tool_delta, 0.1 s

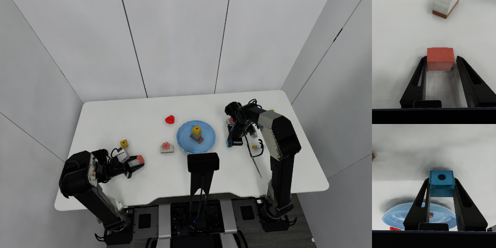R 202 855 470, -17 98 -2, 7 -1 -100, 31. L -229 863 378, 76 43 50, 56 -2 -83, 45. Camera 878, -1 83 56, 100 1 0

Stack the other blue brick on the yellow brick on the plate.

R496499482504503494486 L507497485502501502501
